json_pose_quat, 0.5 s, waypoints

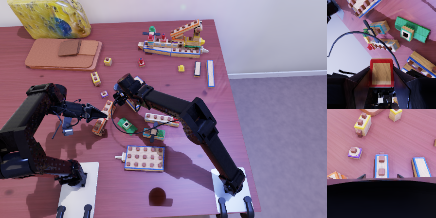R 398 163 58, 53 47 -70, 67 -74 1, 61. L 227 209 154, 10 -84 -53, 54 50 -68, 31. Camera -110 -43 851, 47 2 -88, 4 -100 0
{"right": {"position": [0.398, 0.163, 0.058], "rotation": [0.136, -0.861, -0.331, -0.362], "gripper": 0.061}, "left": {"position": [0.227, 0.209, 0.154], "rotation": [0.179, 0.226, 0.846, -0.448], "gripper": 0.031}}

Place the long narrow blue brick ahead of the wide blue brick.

{"right": {"position": [0.397, 0.160, 0.053], "rotation": [0.133, -0.861, -0.334, -0.359]}, "left": {"position": [0.227, 0.208, 0.154], "rotation": [0.179, 0.227, 0.846, -0.448], "gripper": 0.000}}
